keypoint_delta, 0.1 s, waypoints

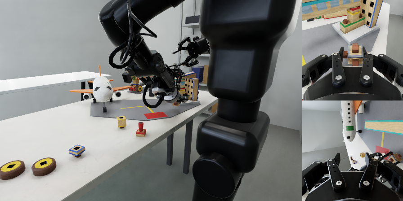R 125 47 841, -86 42 -28, 41 91 8, 62. L 115 241 772, 29 50 82, 94 -1 -33, 43. Camera 296, 0 29 96, 100 0 0

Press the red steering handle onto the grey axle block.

R500500500498496500502504501 L489461513452497520532499488
